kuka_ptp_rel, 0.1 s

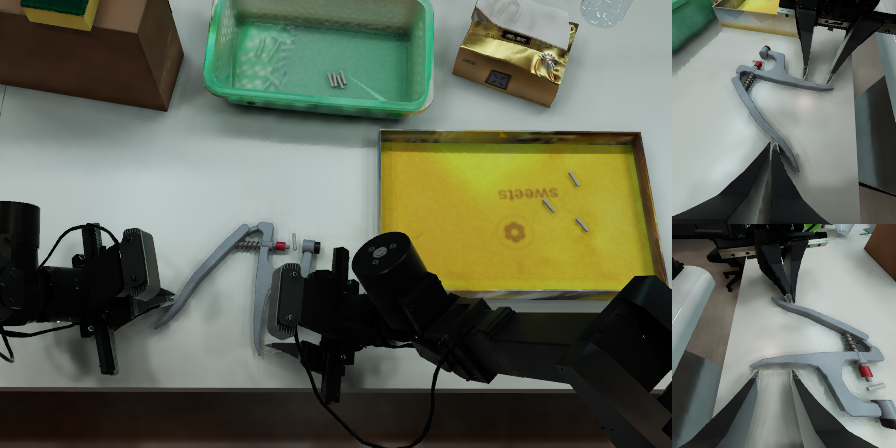R joints 44 108 40 24 -31 -27, 229 51 14, 8 82 -57, 100 -9 1, 35. L joints 3 91 35 -19 49 74, 263 183 17, 18 -75 -64, -97 -22 -1, 0. Camera 3 3 850, 39 -2 -92, 0 -100 2

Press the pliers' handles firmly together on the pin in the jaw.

R: PTP_REL {A1 -0.03, A2 -0.13, A3 0.03, A4 -0.14, A5 0.00, A6 0.00}
R: GRIP(35.1)
L: PTP_REL {A1 -1.40, A2 0.59, A3 0.29, A4 -0.98, A5 1.01, A6 1.79}
